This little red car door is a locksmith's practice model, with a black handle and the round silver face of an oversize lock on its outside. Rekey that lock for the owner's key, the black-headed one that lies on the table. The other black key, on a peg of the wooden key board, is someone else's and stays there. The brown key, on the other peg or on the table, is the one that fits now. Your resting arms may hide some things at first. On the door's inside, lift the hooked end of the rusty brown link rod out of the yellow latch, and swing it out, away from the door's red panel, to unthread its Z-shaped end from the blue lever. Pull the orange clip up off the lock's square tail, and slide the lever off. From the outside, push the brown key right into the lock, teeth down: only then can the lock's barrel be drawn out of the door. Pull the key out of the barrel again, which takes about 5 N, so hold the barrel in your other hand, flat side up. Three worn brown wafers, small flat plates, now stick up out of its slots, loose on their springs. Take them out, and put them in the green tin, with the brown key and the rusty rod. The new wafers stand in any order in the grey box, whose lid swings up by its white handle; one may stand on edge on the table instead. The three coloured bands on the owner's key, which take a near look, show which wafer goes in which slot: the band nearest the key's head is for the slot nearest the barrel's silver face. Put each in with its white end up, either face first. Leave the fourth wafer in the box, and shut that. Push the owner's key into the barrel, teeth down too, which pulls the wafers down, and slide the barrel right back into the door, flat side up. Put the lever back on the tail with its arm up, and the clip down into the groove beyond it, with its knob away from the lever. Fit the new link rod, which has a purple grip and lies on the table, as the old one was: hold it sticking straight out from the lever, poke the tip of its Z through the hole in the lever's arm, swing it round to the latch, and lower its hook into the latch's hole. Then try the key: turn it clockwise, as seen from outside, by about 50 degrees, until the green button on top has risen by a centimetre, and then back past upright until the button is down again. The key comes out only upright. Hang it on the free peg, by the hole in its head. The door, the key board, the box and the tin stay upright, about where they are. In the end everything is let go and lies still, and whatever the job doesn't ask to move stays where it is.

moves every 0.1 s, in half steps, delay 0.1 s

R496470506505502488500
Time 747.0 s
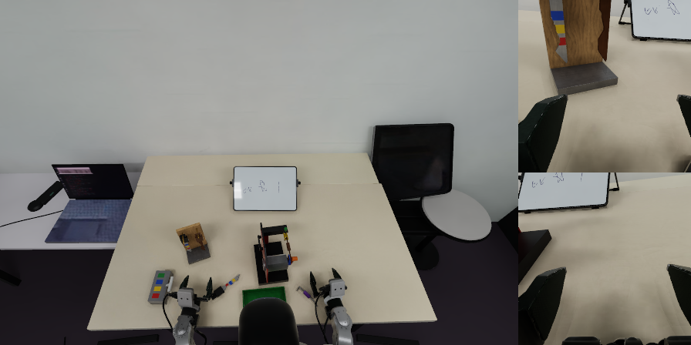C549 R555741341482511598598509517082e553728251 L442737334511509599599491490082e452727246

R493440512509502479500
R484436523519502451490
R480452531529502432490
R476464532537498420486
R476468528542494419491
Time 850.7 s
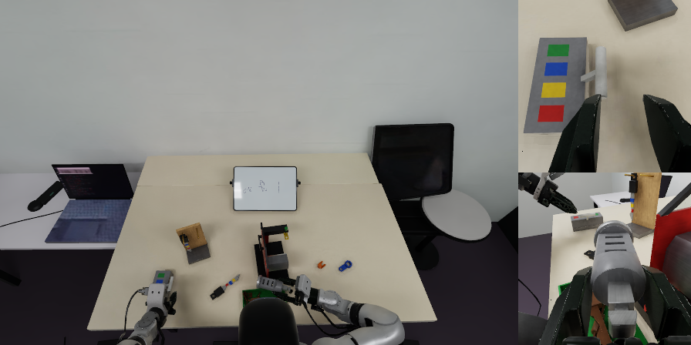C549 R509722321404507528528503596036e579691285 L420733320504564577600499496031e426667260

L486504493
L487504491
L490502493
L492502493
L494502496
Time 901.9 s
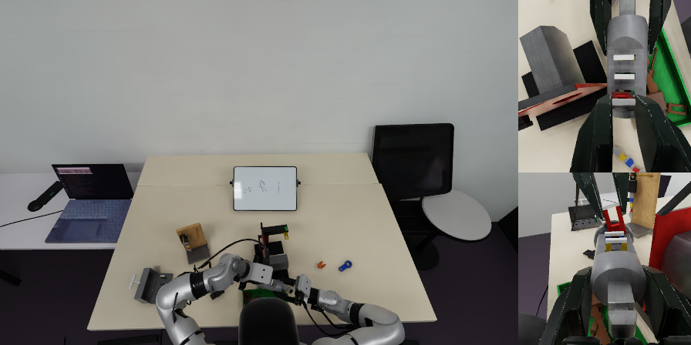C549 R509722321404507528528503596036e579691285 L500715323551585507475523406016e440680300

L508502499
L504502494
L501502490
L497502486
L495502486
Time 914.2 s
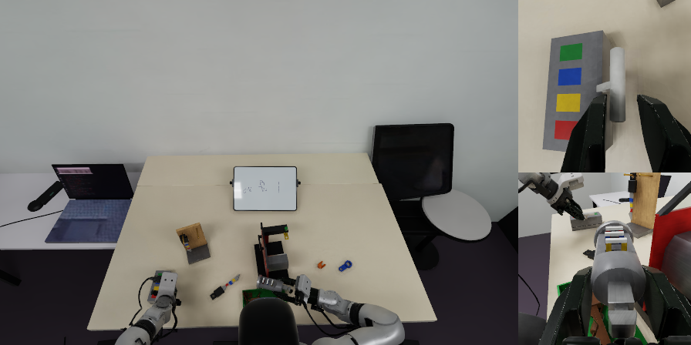C549 R509722321404507528528503596036e579691285 L417740326480574564596527499022e423674264

hold
hold
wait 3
L501490490
L503480482
L508474476
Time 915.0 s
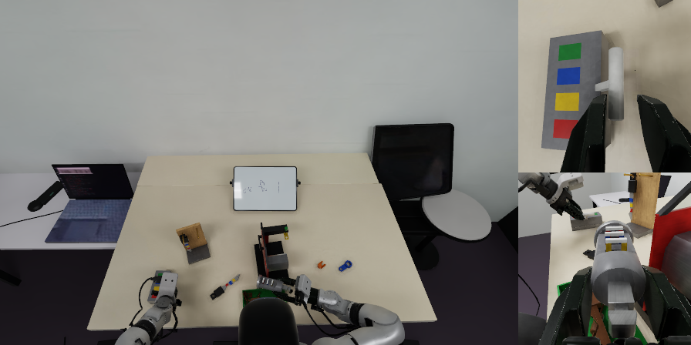C549 R509722321404507528528503596036e579691285 L417739325480574564596527499023e423673264

L510474477
L517478479502506496500
L525482482502510494500
L535488486507516492500
L539494489507520490500
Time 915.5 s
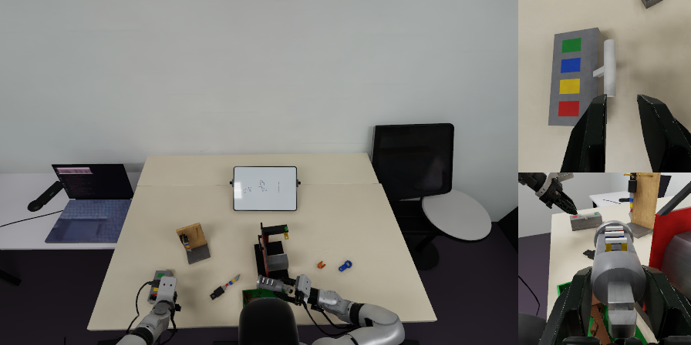C549 R509722321404507528528503596036e579691285 L420734320484574566597524497023e425668259

L541498493509522491507
L540500495509522491507
L538502495509524491507
L540504495507524490500
L552510498509532487507
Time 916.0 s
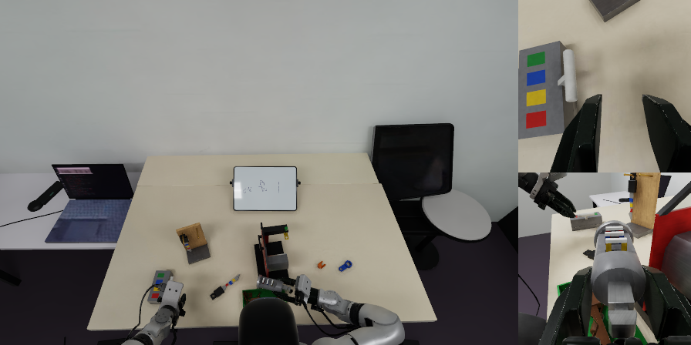C549 R509722321404507528528503596036e579691285 L429734319500570571597517483031e426667258

L566518500511540483506
L572526503511546481508
L562526504511546485505
L558530506509548485500
L556532506509550485500
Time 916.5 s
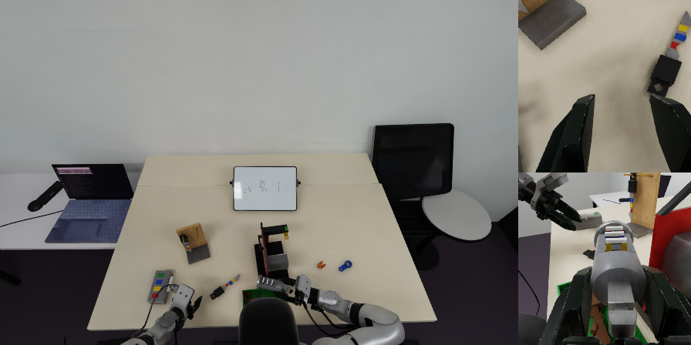C549 R509722321404507528528503596036e579691285 L443738320531562572589507455041e424672262

L546530505507548486500
L536526502505546488500
L526522502503542490500
L522520501505540490500
L510510503504524494500
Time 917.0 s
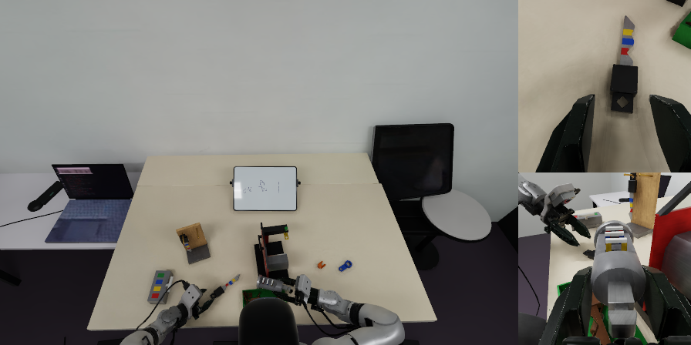C549 R509722321404507528528503596036e579691285 L453744320561554558569499428041e422683268

L502502504504512498500
L496498502
hold
hold
hold
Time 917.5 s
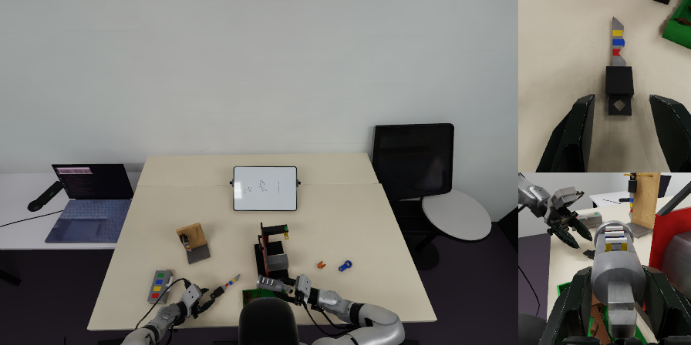C549 R509722321404507528528503596036e579691285 L454745321567552554563499422041e422686269

L511514509
L523528518
L523528520
L515520519
L509512515
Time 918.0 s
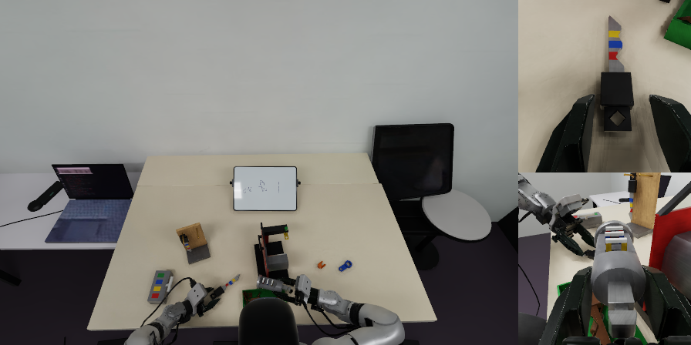C549 R509722321404507528528503596036e579691285 L458748323568551553562499422041e423690272

L511510513
L509508511
L511508511
L507504509
L504502506
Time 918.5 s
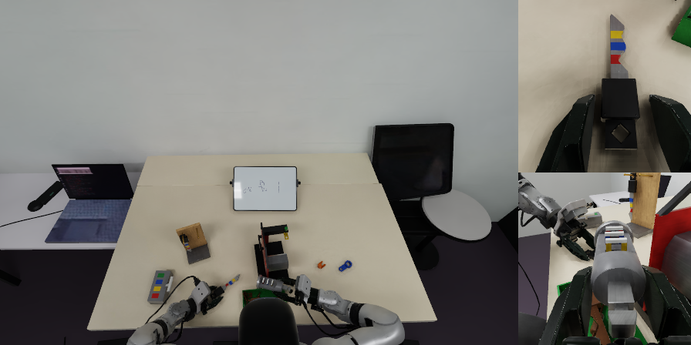C549 R509722321404507528528503596036e579691285 L460751325567552553562499422041e423692273

L500500504
L500498504
hold
hold
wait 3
L500500500500502500460
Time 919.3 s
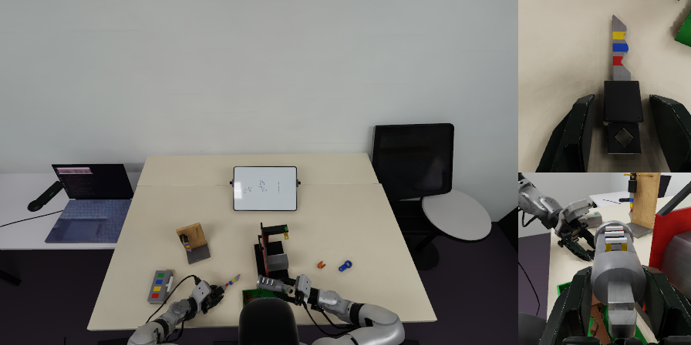C549 R509722321404507528528503596036e579691285 L460751325567552553563499422041e424692274

L500500500500502500460
L500500500500500500473
L500500500500500500475
L500500500500500500475
L500500500500500500475
R486486501502490506490 L500480500
R474472502503478512490 L500460500
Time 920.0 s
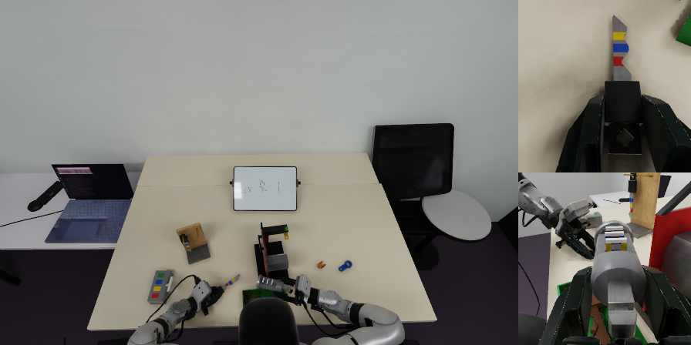C549 R508722321404507527527503596036e579691285 L460751326567552553563500422026e423691274

R478476505503482510490 L502450500515504511490
R494490506502494504490 L504452502531506522490
R502500504 L506462500548510531490
L508464503558512534490
L506466502564514534490
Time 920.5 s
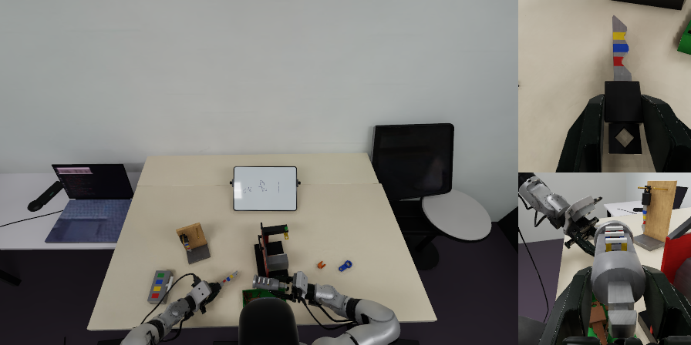C549 R505719321402502519519502598036e578692287 L459742326560551562559524423026e422685271

L502464504566516534490
L502460504574522535490
L502456506580526535490
L500456506586532534490
L500454506586538530490
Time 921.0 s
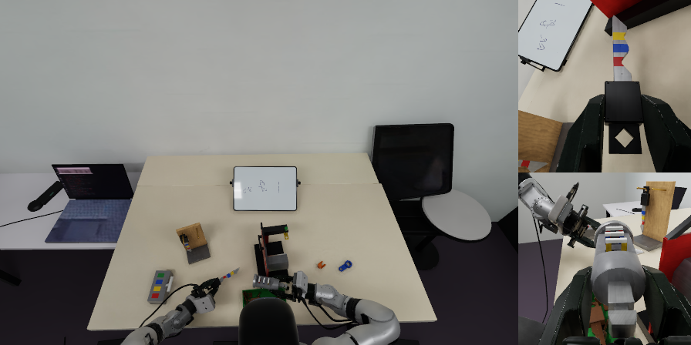C549 R506719321402501519519502598036e578692287 L459734328559528575536574444026e422686270

L502452504582546526490
L500452504578552525490
L504452502567560521490
L506454500555564520490
L512468497529554516490
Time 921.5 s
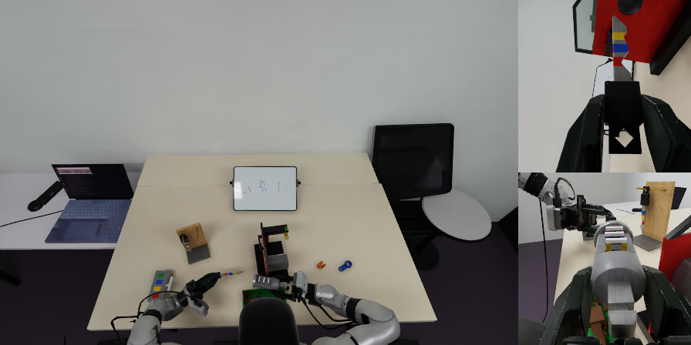C549 R506719321402501519519502598036e578692287 L461722330584498555509599491026e424692276

L518480493511540513490
L525492490499520508490
L533498490498508502490
L522496493e493506483
L512492501e497508490
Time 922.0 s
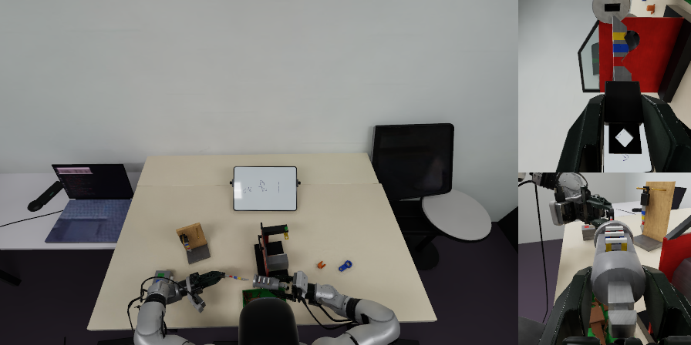C549 R505719321402501519519502598036e578692287 L466720329594501534499600498026e427692282

L502490504
L504492502
L502496502
L502496500
hold
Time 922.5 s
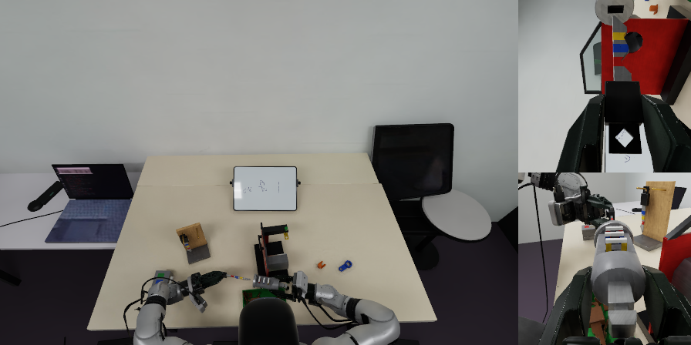C549 R505719321402501519519502598036e578692287 L467719329594500535500600498026e426693281

L500496502
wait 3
L502502498
L506504496
L508504497
L508504497
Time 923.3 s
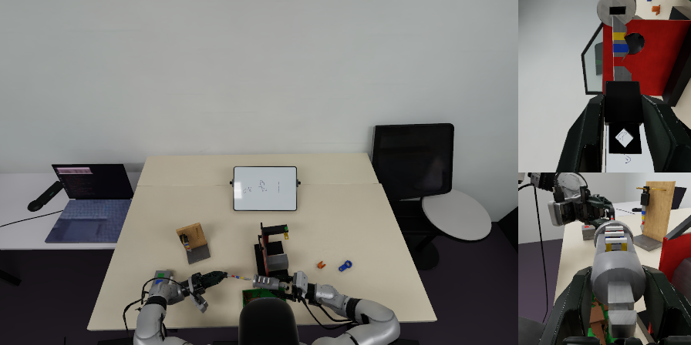C549 R505719321402501519519502598036e578692287 L468719329594499535501600499026e426693281

L506502498
hold
hold
hold
hold
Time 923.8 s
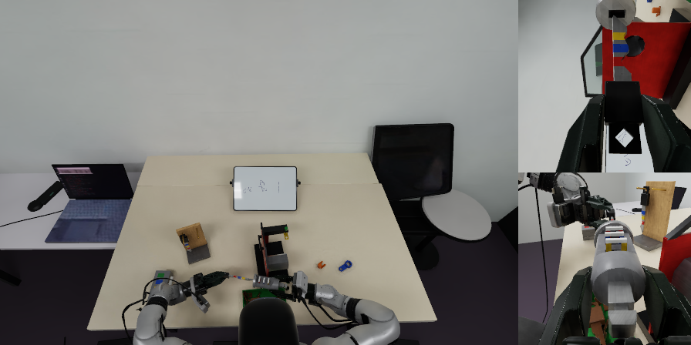C549 R505719321402501519519502598036e578692287 L469719329594499535501600499026e426693281

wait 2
L502500500
L504500498
L506500498
L508500499502498500490
L508498499
L508498499
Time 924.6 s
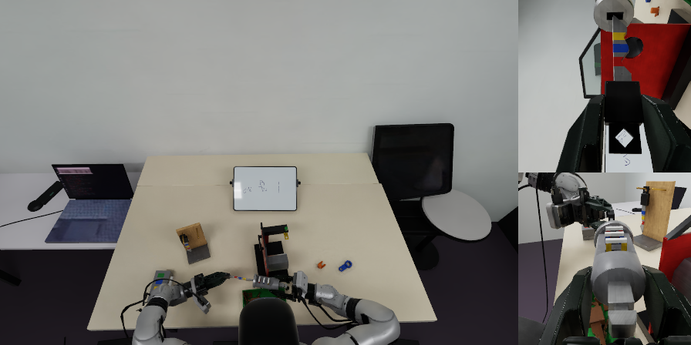C549 R505719321402501519519502598036e578692287 L470720328594500535501600499026e426693280

L508498499
L508498499
L508498499
L508498499
L510498499
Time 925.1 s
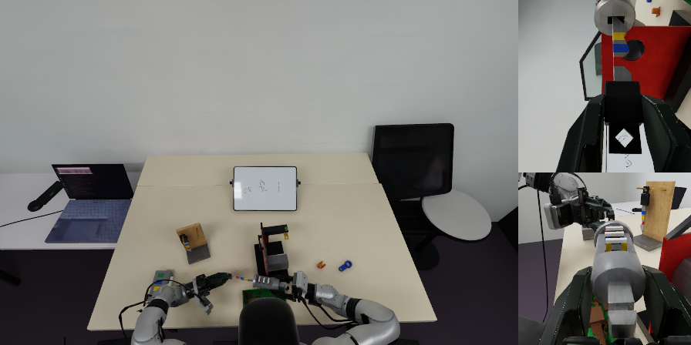C549 R505719321402501519519502598036e578692287 L471719328593499536501600499026e425693279

L512498499
L514498499
L514498499
L508498499
L504498500
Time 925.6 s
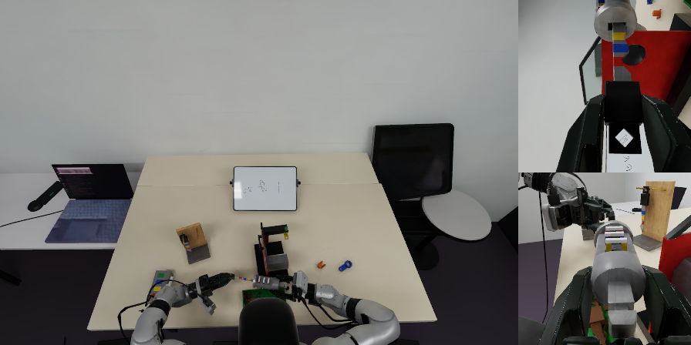C549 R506719321402501519519502598036e578692287 L474719327593499536501600499026e425693279

hold
hold
L506496500
L512496499
L512496499
L514496499
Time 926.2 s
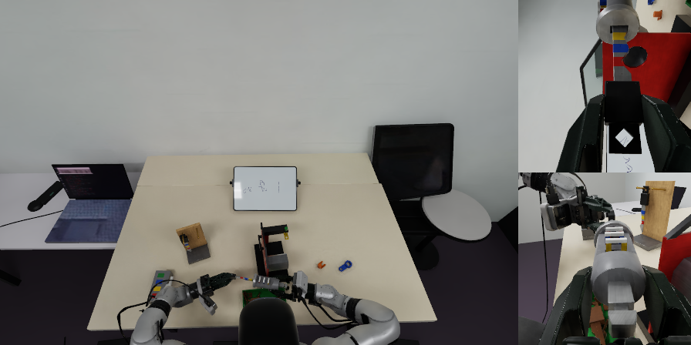C549 R506719322402502520520502598036e578692287 L475719327593500536501600499026e425692278

L518496497
R498498496 L518496495
L516496497
L518496497
L516496497
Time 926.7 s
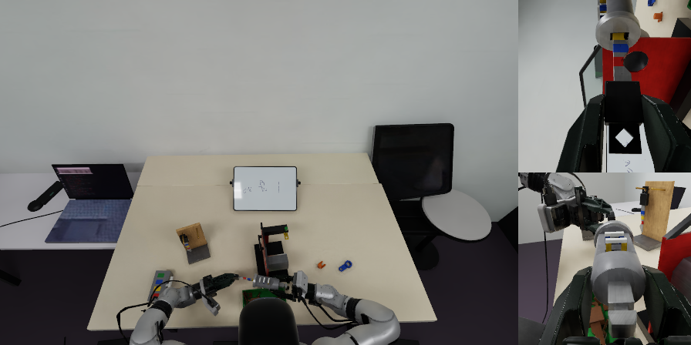C549 R506719322402501520520503598036e578692287 L477719327593500536500600499026e425692278

L516496497
L518496497
L518496497
L520496497
L520498497500502498490
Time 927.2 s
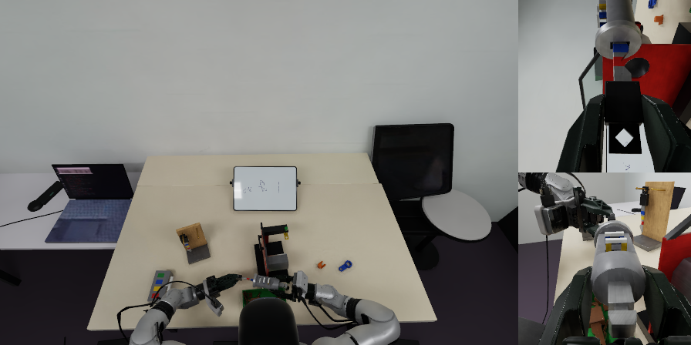C549 R506719322402501520520503598036e578692287 L480719326593500536500600499026e425692278

L520496495500506496490
R496500498 L523496492498508494490
R496500498 L529496488499510492490
R494500498 L529496488499510492490
R494500498 L533496486499510490490
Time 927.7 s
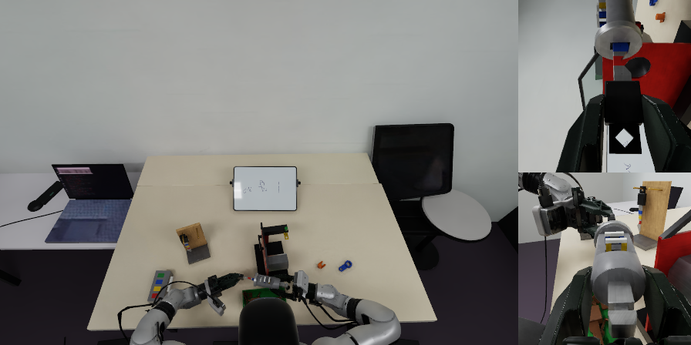C549 R506719322402501520520502598036e578692287 L482719327593499536501600499026e425693278

L525496492500506494490
L525494492500504494490
L525494490498504496490
L527494490498504496490
L525494490
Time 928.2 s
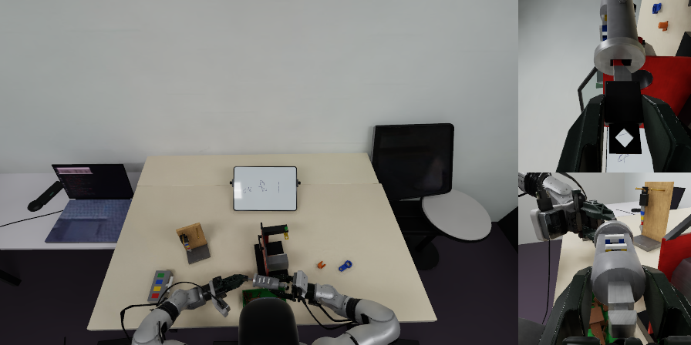C549 R505719322402501520520503598036e578692287 L485719326594498535503600498026e425694278

L525494490
L529496490500504494490
L527494490500504494490
L525496490500502496490
L525494490
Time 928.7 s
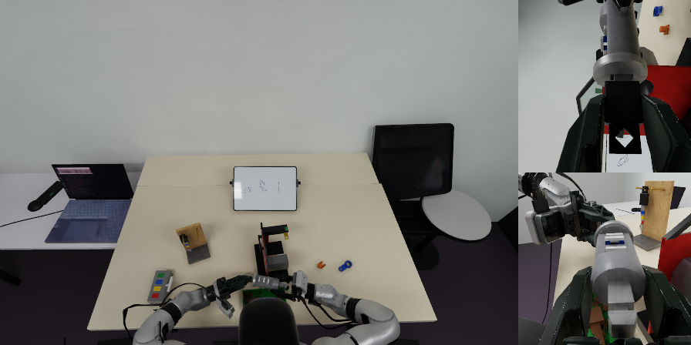C549 R505719322402501520520503598036e578692288 L489719325593498536503600498026e426695278

L523494492500502498490
L517494493
L515494491
L515496489
L515496489
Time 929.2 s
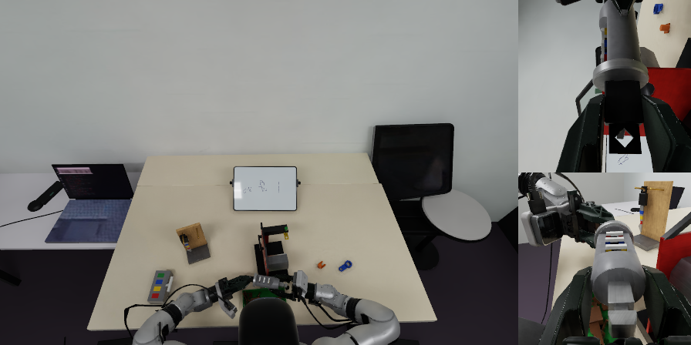C549 R506719322402502520520502598036e578692287 L490719325593498538503600498026e426695278

L515496489500506498490
L515494489500506498490
L515494489500506498490
L515494489500506496490
L515496489500506496490
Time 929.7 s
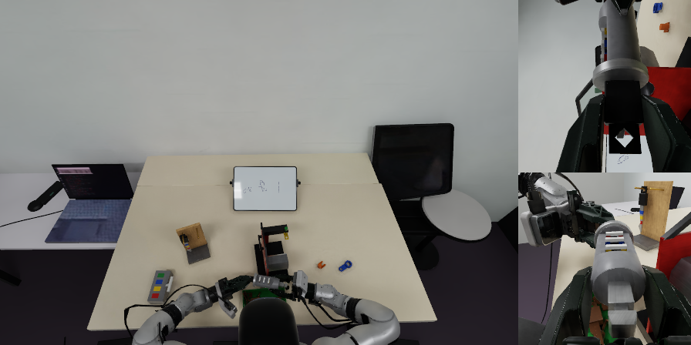C549 R506719322402502520520502598036e578692288 L490719325592499538502600499026e425695278

L515496489500506496490
R498500498500498502515 L515496489500506496490
R498500498500498502515 L515494489500508496490
R500498498500500502513 L515494489500508496490
L515494489500508496490
L515494491500506496490
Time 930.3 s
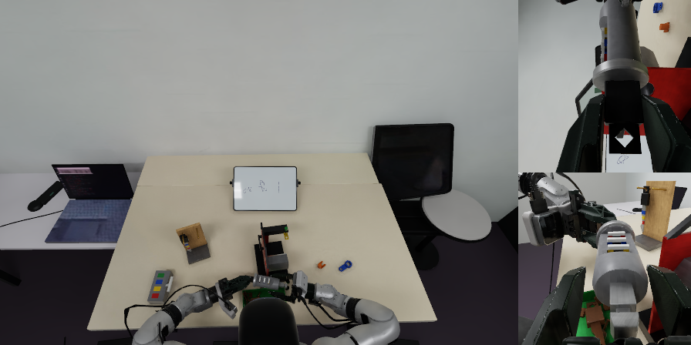C549 R505719322402501519519502598049e578692287 L490719325592498538502600498026e425695278

L515494491500506496490
L515494491500506496490
R524498496 L515494491500508496490
R549496491 L513494491500506496490
R569496491 L511494491500506496490
R577502495 L504494496
R573504493
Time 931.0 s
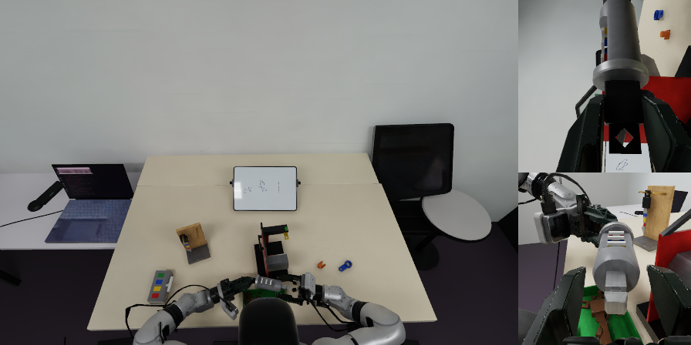C549 R512717319402500517517502598049e580690284 L492719324593498536504600498026e426696278

R569504495
R546504499498504498500
R528506504496506496500
R514508505496506496500
R512510505496506496500
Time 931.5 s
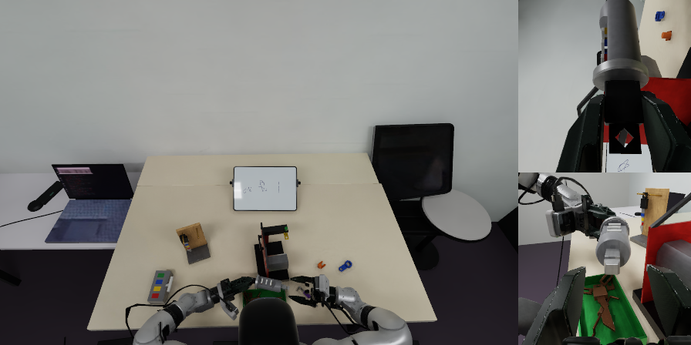C549 R521716318401499517517501599049e581687281 L492718324594497535504600498026e426696278

R510510505496504498500
R510510505496504498500
R508508503496504498500
R504506500
R504504500
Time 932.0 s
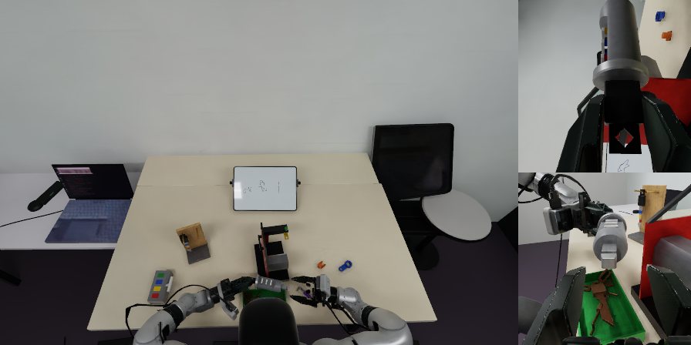C549 R522717318402500518518502598049e581687281 L492718324594497535504600498026e426696278

hold
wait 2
R521512513504496474500 L470504498506494504490
R543522523509492449500 L442508494509488509490
R562534532513488423500 L418510500511482511490
R570540535514486415500 L415504510509480509490
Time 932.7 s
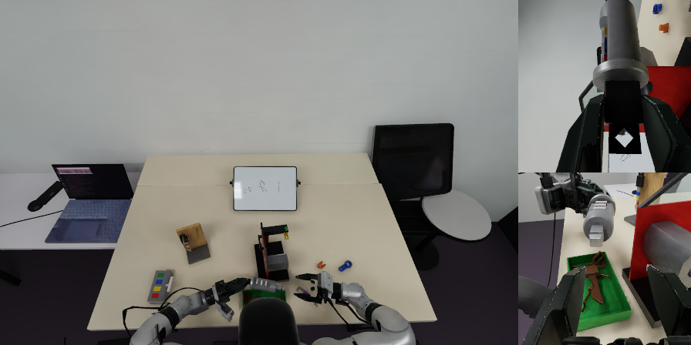C549 R527719321403518517516496599049e581683280 L486719323592498539502600501026e424694276

R578544539514484409494 L428504521506480506490
R583544542514486407494 L440506524502480504490
R585540544516486405494 L454510525500480502490
R589538546516488405500 L458512529498478502490
R589536548518486405500 L464516534498478502490
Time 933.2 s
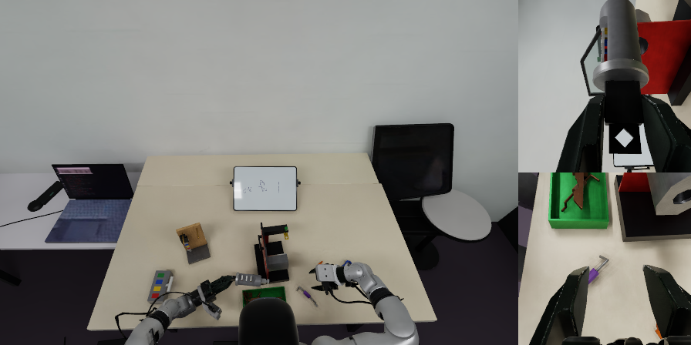C549 R543728328433573510494482598043e581677280 L474719327587499550499600505026e423691273

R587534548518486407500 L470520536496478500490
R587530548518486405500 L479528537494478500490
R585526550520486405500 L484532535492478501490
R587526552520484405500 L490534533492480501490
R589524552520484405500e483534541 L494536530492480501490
